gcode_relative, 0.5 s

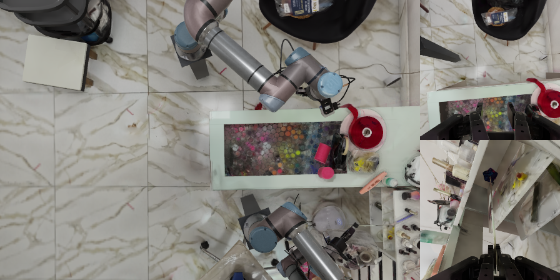R 460 -646 -75, 88 35 -32, -17 -39 -90, 6. L 366 44 402, 0 0 -100, 91 -42 0, 43. Camera 0 10 1981, -4 0 -100, 94 -35 -4

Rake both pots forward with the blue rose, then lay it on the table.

T1 G91 G1 X26.9 Y3.8 Z-3.3 A0.5 B-0.7 C0.3 S0.0
T2 G91 G1 X0.0 Y0.0 Z0.0 A0.0 B0.0 C0.0 S43.8
